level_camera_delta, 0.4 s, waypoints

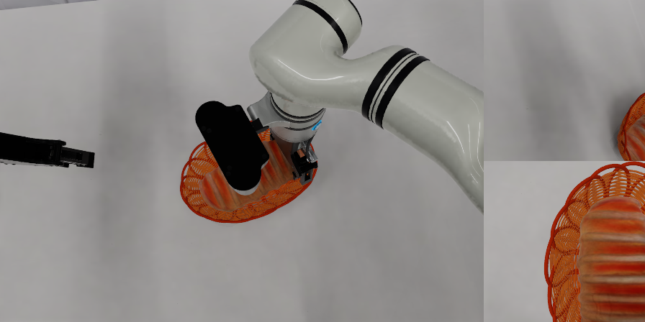R 60 718 318, 2 99 12, -47 -10 88, 51. L -197 635 275, 51 83 23, 86 -46 -22, 33. Camera 779, 0 92 39, 100 0 0

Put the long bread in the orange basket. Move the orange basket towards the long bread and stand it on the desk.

R500499502500501501460 L498500500500500500501
